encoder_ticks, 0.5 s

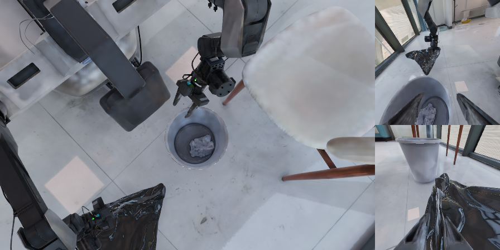R joints -10 135 -70 -25 52 -80, 347 -288 172, 17 69 -70, 97 -24 1, 20. L joints -24 104 -25 -54 -26 72, 256 100 351, 13 -75 -65, -98 -1 -18, 54. Camera 418 -17 1253, -12 11 -99, 66 75 0
1936,3582,1255,1760,2637,1140,20,1773,3228,1760,1436,1748,2867,54

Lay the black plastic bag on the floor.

1932,3732,1164,1682,2640,1168,0,1791,3293,1761,1378,1730,2884,55
